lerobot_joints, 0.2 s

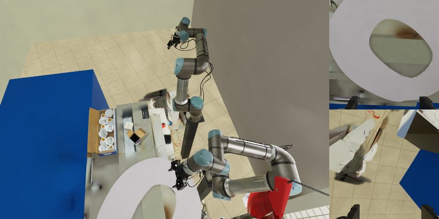R joints -14 -86 87 -95 -69 -40, 89 -859 350, 33 -15 -93, 85 47 22, 87. L joints 72 -126 111 -102 -82 -16, 373 340 429, 47 0 -88, -1 100 -1, 88. Camera 471 607 1543, -12 -55 -83, -98 21 0
{"right_j1.pos": -14.2, "right_j2.pos": -85.9, "right_j3.pos": 86.6, "right_j4.pos": -94.9, "right_j5.pos": -69.4, "right_j6.pos": -40.1, "right_grip.pos": 100, "left_j1.pos": 72.2, "left_j2.pos": -126.1, "left_j3.pos": 110.9, "left_j4.pos": -102.1, "left_j5.pos": -82.0, "left_j6.pos": -16.5, "left_grip.pos": 100}

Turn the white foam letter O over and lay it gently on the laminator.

{"right_j1.pos": -18.8, "right_j2.pos": -82.5, "right_j3.pos": 84.5, "right_j4.pos": -94.6, "right_j5.pos": -69.6, "right_j6.pos": -40.0, "right_grip.pos": 100, "left_j1.pos": 72.2, "left_j2.pos": -126.1, "left_j3.pos": 110.9, "left_j4.pos": -102.1, "left_j5.pos": -82.0, "left_j6.pos": -16.5, "left_grip.pos": 100}
